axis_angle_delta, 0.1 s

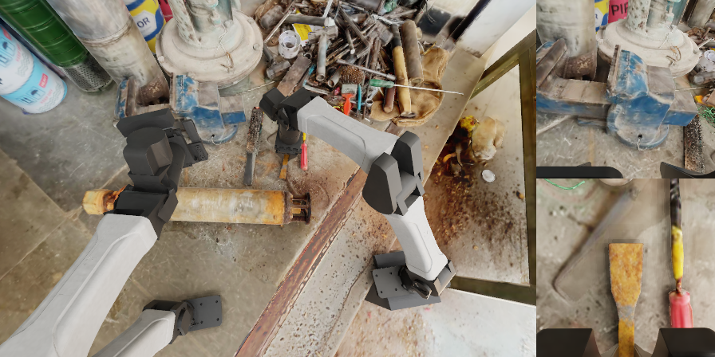R 401 -33 18, 18 -7 -98, -33 -94 1, 14. L 404 238 168, 90 0 -43, 5 -99 10, 74. Camera 98 70 663, 35 -5 -94, -14 -99 0

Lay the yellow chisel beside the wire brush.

right position: 1.1 -0.3 1.9; rotation: 0.68 -0.69 -0.25 2.0; gripper: 0.0
left position: 0.0 0.0 0.0; gripper: 7.4
